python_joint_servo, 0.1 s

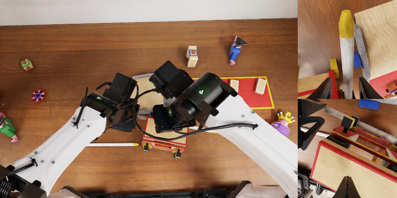R joints 41 89 83 -73 -10 33, 218 -19 205, 1 25 -97, 16 -96 -25, 0. L joints -29 87 57 -41 9 -105, 273 73 102, 17 -29 -94, 94 -22 24, 30. Camera 66 30 793, 36 -1 -93, -3 -100 0
right.servo_j([0.719, 1.560, 1.449, -1.274, -0.174, 0.571])
right.gripper.move(0.000)
left.servo_j([-0.509, 1.526, 0.993, -0.721, 0.163, -1.825])
left.gripper.move(0.030)

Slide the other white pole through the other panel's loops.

right.servo_j([0.721, 1.555, 1.473, -1.280, -0.169, 0.571])
left.servo_j([-0.509, 1.503, 0.997, -0.726, 0.168, -1.825])
left.gripper.move(0.032)
